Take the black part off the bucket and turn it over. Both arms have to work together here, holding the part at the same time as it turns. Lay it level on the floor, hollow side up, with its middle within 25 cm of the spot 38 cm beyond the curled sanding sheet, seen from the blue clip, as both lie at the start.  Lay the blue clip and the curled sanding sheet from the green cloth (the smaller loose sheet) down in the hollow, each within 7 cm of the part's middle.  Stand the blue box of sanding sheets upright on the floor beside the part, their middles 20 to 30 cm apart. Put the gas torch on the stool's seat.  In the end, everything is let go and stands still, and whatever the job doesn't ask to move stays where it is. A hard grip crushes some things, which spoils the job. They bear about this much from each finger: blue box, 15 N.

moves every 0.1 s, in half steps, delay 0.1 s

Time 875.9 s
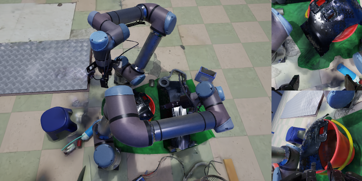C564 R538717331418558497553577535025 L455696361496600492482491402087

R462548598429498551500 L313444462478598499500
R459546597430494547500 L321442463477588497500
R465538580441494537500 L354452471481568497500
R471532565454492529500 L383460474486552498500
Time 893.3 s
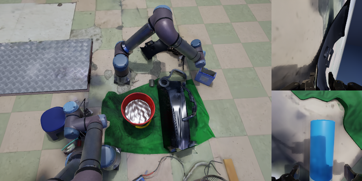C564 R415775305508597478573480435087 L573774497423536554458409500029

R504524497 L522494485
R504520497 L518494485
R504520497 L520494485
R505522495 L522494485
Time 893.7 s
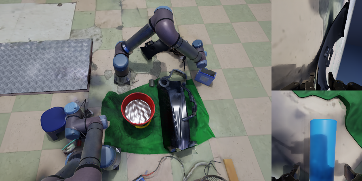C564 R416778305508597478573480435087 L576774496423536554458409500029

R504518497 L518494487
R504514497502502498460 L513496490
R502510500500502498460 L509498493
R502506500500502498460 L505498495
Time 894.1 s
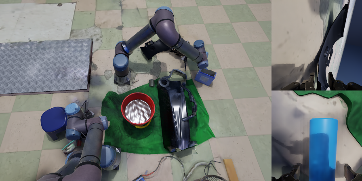C564 R416780304508597478573480435087 L578773495423536554458409500029

R502504500 L503498495
R502504500500500500460
R502502500500500500460
R500502500500500500460
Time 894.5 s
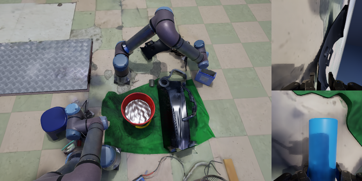C564 R416780304508597478573479434053 L578773494423536554458409500029

R500502500500500500460
R500500500500500500460
hold
R500490498
R501480494
R501478494
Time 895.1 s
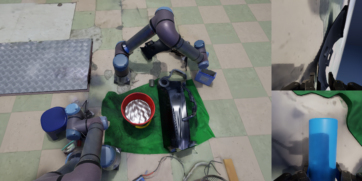C564 R416780304508597478573479435053 L578773494424536554458409500029

R499480496
R500486500
R498492502
R498494502
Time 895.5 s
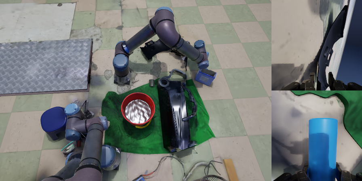C564 R416778303508597478573479435053 L578773494424536554458409500029

R498496502
hold
hold
hold
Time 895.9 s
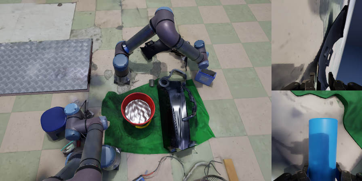C564 R416778303508597478573479435053 L578773494424536554458409500029

hold
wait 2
R500500500500500500535
R500500500500500500535
R500500500500500500535
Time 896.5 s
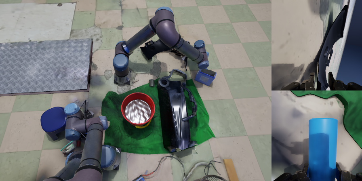C564 R416778304508597478573479435053 L578773494423536554458409500029

R500500500500500500535
R500480500500500500533
R500460500500500500517
R502446500
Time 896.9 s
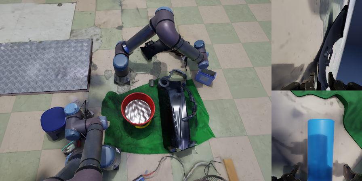C564 R416777304508597478573479435086 L578773494423536554458409500029

R502440500
R502452500
R502468500
R500482500
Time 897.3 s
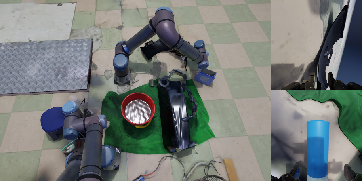C564 R416771304508597478573479434087 L578773494424536554458409500029

R500490500
R500496500
hold
hold
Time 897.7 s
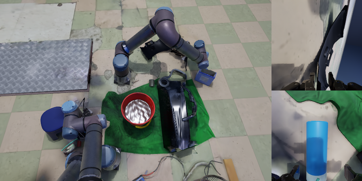C564 R416769304508597478573479435087 L578773494424536554458409500029

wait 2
R500506500
R500512500
R500520500
R500526498
R500528498
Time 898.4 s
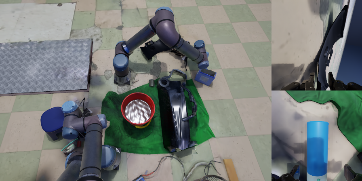C564 R416770304508597478573479434087 L578773494424536554458409500029

R500528498
R500528498
R500530498
R500530498
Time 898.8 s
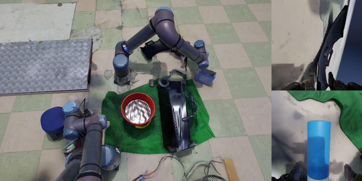C564 R416773304508597478573479434087 L578773494424536554458409500029

R502530498
R502530498
R502530498
R502530498
